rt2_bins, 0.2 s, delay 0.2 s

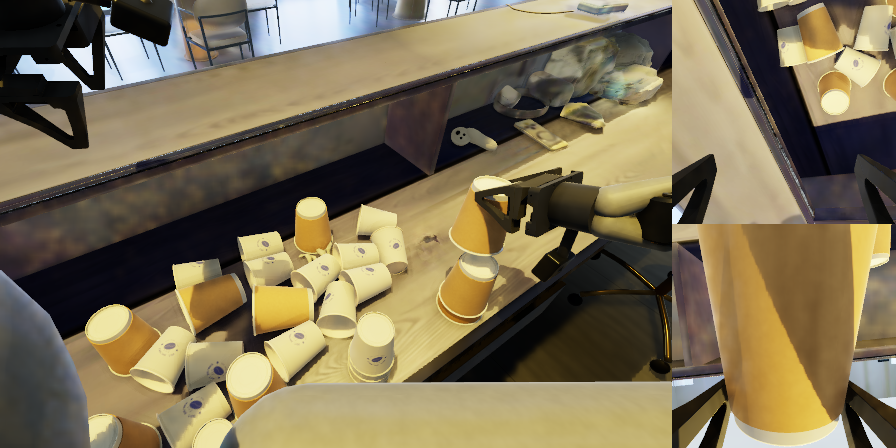R 446 -183 249, 75 51 -41, -51 85 12, 65. L 384 315 416, 19 10 -98, -96 -19 -21, 89. Base. Camera 62 60 574, 70 0 -71, 0 -100 0

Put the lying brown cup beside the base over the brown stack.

0 121 129 132 128 117 132 78 128 128 128 128 128 128 2 128 128 128
